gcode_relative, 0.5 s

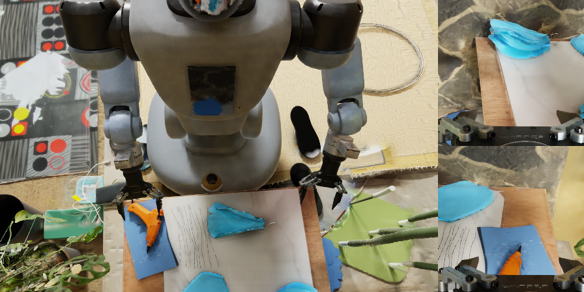R 287 -222 458, 79 9 -61, 11 -99 0, 103. L 256 322 444, 77 -20 -60, -15 -98 13, 103. Camera 369 5 1441, -31 1 -95, 1 100 1

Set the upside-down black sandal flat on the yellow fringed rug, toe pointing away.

T2 G91 G1 X-120.0 Y12.3 Z-54.5 A-12.6 B22.9 C25.8 S103.4
